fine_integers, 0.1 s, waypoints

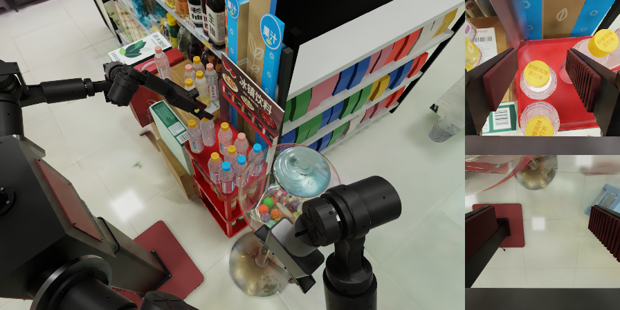R 329 -462 352, 1 2 -100, -2 -100 -2, 86. L 541 111 222, 55 -9 -83, -17 -99 0, 49. Camera 182 -476 1038, 32 39 -86, 76 -65 -1
32877,-46152,35234,-31205,242,-125,8560,54093,11118,22160,29470,-2515,9036,4945

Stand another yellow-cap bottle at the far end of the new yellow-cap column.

32877,-46152,35234,-31204,246,-125,8560,54994,6400,25227,29395,-2555,9142,5028
